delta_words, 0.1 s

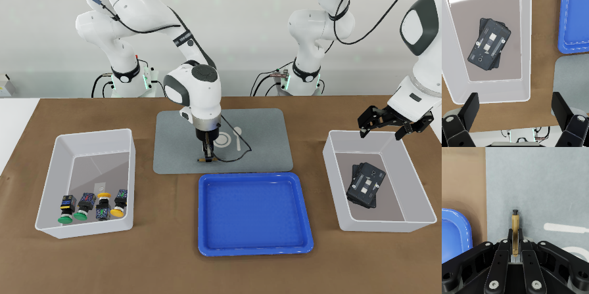R -27 832 549, 1 99 -14, -10 14 98, 10. L 418 572 449, -1 100 10, -100 -2 7, 88. Camera 853, 2 81 58, 100 -2 0

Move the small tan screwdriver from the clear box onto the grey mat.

R left 1 down 3 away 1 tipaway 0 close 7 L open 1
